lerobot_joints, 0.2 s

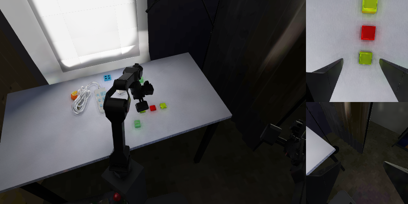R joints 0 70 75 -45 1 0, 352 -253 274, 76 -2 -65, -1 -100 1, 86. L joints 26 108 78 -55 9 66, 338 386 47, 14 -11 -98, -64 -77 -1, 73. Camera -167 -27 864, 52 35 -78, 55 -83 0
{"right_j1.pos": -0.3, "right_j2.pos": 70.2, "right_j3.pos": 74.7, "right_j4.pos": -45.2, "right_j5.pos": 0.7, "right_j6.pos": 0.1, "right_grip.pos": 100, "left_j1.pos": 26.2, "left_j2.pos": 108.0, "left_j3.pos": 77.9, "left_j4.pos": -55.3, "left_j5.pos": 9.4, "left_j6.pos": 65.8, "left_grip.pos": 85}

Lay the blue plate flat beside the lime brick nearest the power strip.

{"right_j1.pos": -0.3, "right_j2.pos": 70.2, "right_j3.pos": 74.7, "right_j4.pos": -45.2, "right_j5.pos": 0.7, "right_j6.pos": 0.1, "right_grip.pos": 100, "left_j1.pos": 28.3, "left_j2.pos": 109.5, "left_j3.pos": 87.4, "left_j4.pos": -60.7, "left_j5.pos": 8.9, "left_j6.pos": 60.3, "left_grip.pos": 86}
